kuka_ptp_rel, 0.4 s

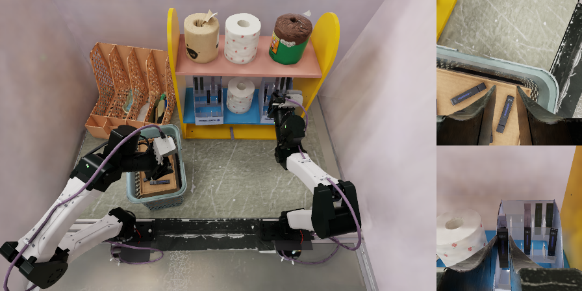R joints 11 75 39 48 7 2, 426 -248 294, 98 5 21, 6 -100 -5, 13. L joints -34 49 60 -51 27 23, 157 124 246, 32 -75 -58, -93 -38 -2, 24. Camera -178 -8 951, 51 -3 -86, -1 -100 3

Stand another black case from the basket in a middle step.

R: PTP_REL {A1 -0.96, A2 5.53, A3 2.93, A4 -0.11, A5 -0.69, A6 0.25}
R: GRIP(0.0)
L: PTP_REL {A1 -4.31, A2 2.89, A3 5.75, A4 -9.53, A5 -8.07, A6 4.85}
L: GRIP(23.1)
